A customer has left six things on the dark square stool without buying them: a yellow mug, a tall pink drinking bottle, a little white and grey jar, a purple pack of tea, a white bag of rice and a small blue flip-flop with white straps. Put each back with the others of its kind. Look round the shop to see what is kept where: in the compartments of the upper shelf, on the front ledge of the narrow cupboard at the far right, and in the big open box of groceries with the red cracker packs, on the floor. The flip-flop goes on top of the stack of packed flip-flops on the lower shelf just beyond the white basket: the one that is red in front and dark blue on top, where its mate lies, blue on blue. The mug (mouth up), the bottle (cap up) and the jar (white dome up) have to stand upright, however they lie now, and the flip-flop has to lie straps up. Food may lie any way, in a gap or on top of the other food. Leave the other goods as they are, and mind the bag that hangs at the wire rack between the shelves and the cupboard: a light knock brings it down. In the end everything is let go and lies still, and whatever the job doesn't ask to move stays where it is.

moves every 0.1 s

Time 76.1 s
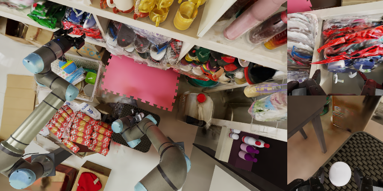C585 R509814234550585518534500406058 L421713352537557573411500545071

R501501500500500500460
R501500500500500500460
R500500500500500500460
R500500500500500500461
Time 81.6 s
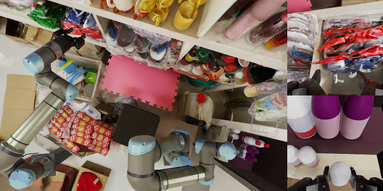C585 R651764185551585487475500403039 L421713352537557573411500545071

R526508493
R519510495
R515512496
R508513498
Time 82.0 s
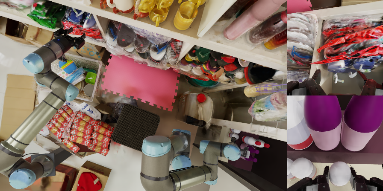C585 R658767183551585487475500403039 L421713352537557573411500545071

R504512499
R501509500
R500506500
R500503500500500499514
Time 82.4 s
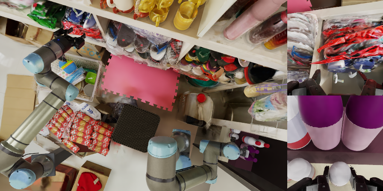C585 R659770183551585487475500403039 L421713352537557573411500545071

R500502500500500499512
R500501500500500500512
R500501500500500501510
hold
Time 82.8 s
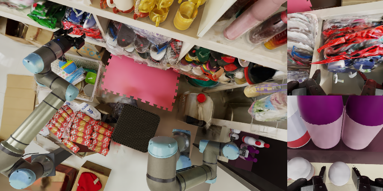C585 R659771183551585487475500403051 L421713352537557573411500545071

hold
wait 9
R499498500
R497497500
R494492501
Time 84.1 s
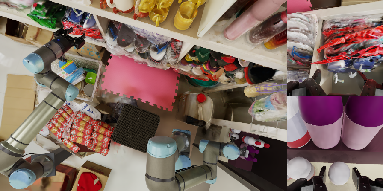C585 R658770183551585487475500403051 L421713352537557573411500545071

R491489502
R486483504
R483480504
R480475505
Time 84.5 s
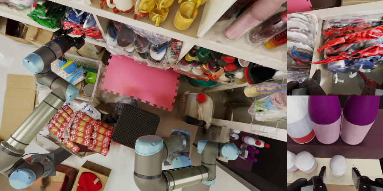C585 R653764185551585487475500403051 L421713352537557573411500545071

R478472506
R479473506
R481477505
R487485503
